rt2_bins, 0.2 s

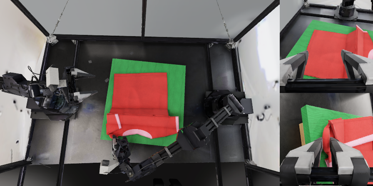R -184 139 94, 69 50 -53, 68 -18 72, 12. L 35 203 317, 21 -91 -34, -97 -23 0, 60. Camera -148 14 962, 23 0 -97, 3 -100 1

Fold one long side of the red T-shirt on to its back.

0 127 128 128 128 128 128 255 128 128 128 128 128 128 0
